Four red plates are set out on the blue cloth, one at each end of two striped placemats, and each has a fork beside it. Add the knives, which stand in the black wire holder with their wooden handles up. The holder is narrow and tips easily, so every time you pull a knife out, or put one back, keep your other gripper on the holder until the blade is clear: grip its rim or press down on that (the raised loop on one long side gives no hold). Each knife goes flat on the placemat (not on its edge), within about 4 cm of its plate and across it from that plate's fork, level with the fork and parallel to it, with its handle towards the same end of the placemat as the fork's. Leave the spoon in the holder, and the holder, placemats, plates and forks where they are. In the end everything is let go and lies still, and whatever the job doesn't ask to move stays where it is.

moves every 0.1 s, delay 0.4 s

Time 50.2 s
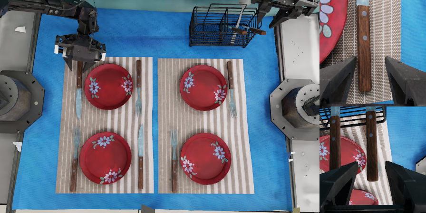C578 R577648344489598485598508483032 L437695326469579448407462498033

hold
hold
L501490501
L502481503
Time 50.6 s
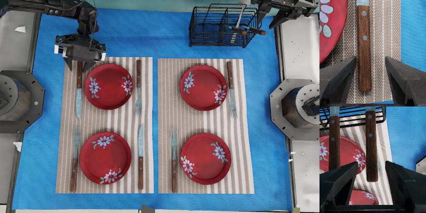C578 R577648344489598485598508483032 L437695326469579448407462498033

L511473507504502499495
L520468511509505496495
L531467513514509494500
L537467512517511492500
L542466513519513491500
L544465514520513491500
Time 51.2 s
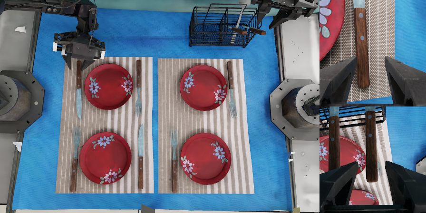C578 R578648344489598485598508483032 L437691327468579448408461497030

L546463514521513491500
L547461513521513490500
L547461513520512490500
L547460512519512490500
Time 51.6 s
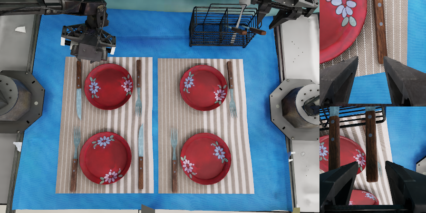C578 R578648344489598485598508483032 L448682330468589468406467502029

L547461512519510490500
L546463511518509491500
L546468510517508491500
L544473508516507492500
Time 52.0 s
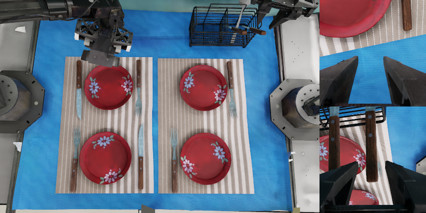C578 R578648344489598485598508483032 L463672334473596493404474509029

L544477508515506492500
L545478508515505492500
L545479507515504492500
L546479507514503492500
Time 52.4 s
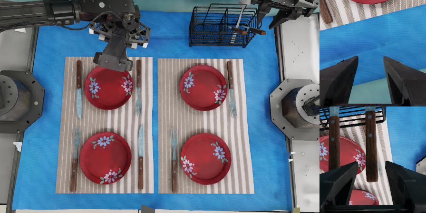C578 R578648344489598485598508483032 L477662337481597514403479515029

L545481506514502491500
L545481506514501491500
L544482507514499491500
L544482507514499491500
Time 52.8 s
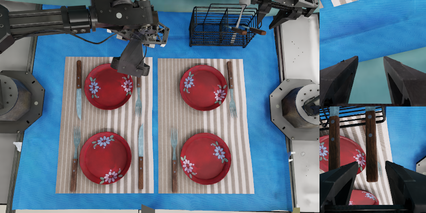C578 R578648344489598485598508483032 L490658339488595530403483516029

L542483508514498491500
L542484507514497490500
L541485509515496490500
L540485509514497491500
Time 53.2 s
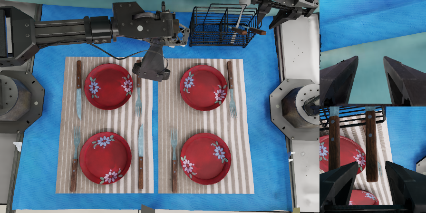C578 R578648344489598485598508483032 L504656342494590544402487514029

L528484506510498493500
L524485507509498493500
L523484508508498493500
L522485509508498493500
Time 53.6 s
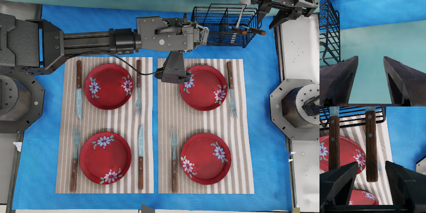C578 R578648344489598485598508483032 L517657345498582557401492508029

L519484506507498493500
L515484506506499493500
L512483506505499493500
L510484506505500493500
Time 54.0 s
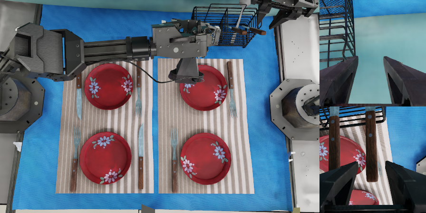C578 R578648344489598485598508483032 L525658348499577564400495504029

L510484505505500493500
L510483505505500493500
L510485505504500494500
L508482505504500494500
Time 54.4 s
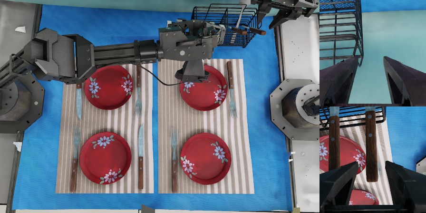C578 R578648344489598485598508483032 L528660350499574567400497502029

L506480504503500494500
L505479503503500495500
L504479502502500495500
L504479502502500495500
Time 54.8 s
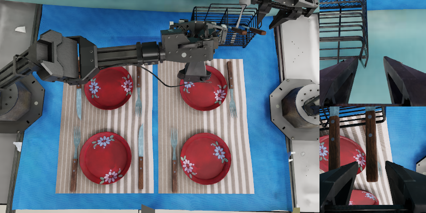C578 R578648344489598485598508483032 L530661351501572569400499502029

L503479502502500495500
L503480502502500496500
L502484501501500496500
L501487500501500497500
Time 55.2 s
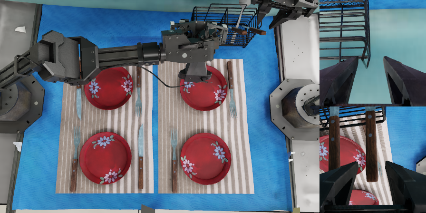C578 R578648344489598485598508483032 L531661351501572570400499503029

L500491500
L500494500
hold
hold
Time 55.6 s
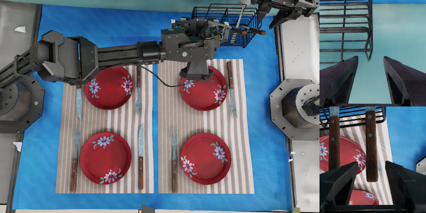C578 R578648344489598485598508483032 L531658352503571571400502503028

hold
R499507499500499501500 L501511509
R498516498 L502522519
R498521498 L501528526
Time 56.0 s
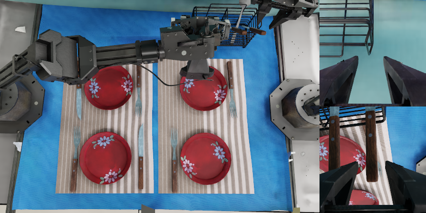C578 R578648344489598485598508483032 L531656352504570571400503503028

R498522497 L498535529
R498521496 L497537525499499503500
R498518496 L498535519499499504500
R497513497 L498529512499499504500
R497509497499497500500 L499523508499500503500
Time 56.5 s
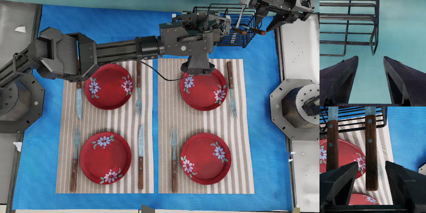C578 R577653344488598486598509482032 L533658357507570571400506504028

R498507497499497500500 L500516505
R498506497 L499516504
R498505497 L498516503499499503500
R498504497 L498516504499499503500
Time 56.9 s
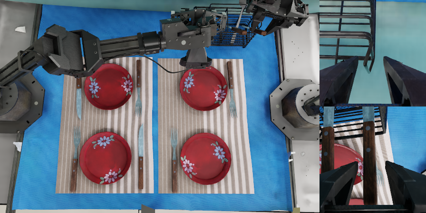C578 R577657343488598486598510481032 L532664363505570571400505503028

R498504497 L498516504499499503500
R498504497 L498515504
R498504497 L498510503
R499503498 L499506501
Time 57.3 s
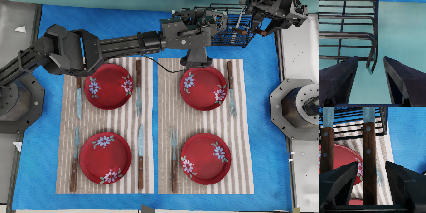C578 R577658343487598486598510482032 L533665363506570571400506503028

R499502499499499499467 L500503500500500501472
R500501500499500499467 L500501500500500500472
R500500500500500500481 L500500500500500500485
R500500500500500500487
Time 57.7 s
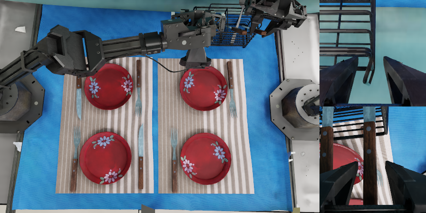C578 R577658343488598486598510483032 L533668364504571571400504502028

R500500500500500500487
R500499500500500500487
R500494497
R500489495
